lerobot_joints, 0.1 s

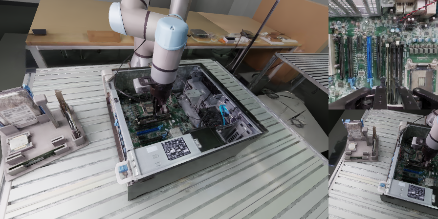R joints 60 -90 131 -131 -90 -120, 408 -80 76, 0 1 -100, -100 1 0, 16. Camera 727 -264 500, -57 38 -73, 39 91 18
{"j1.pos": 59.7, "j2.pos": -90.2, "j3.pos": 131.4, "j4.pos": -131.4, "j5.pos": -89.5, "j6.pos": -119.6, "grip.pos": 18}

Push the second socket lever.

{"j1.pos": 58.7, "j2.pos": -94.2, "j3.pos": 132.0, "j4.pos": -128.2, "j5.pos": -89.7, "j6.pos": -120.5, "grip.pos": 18}
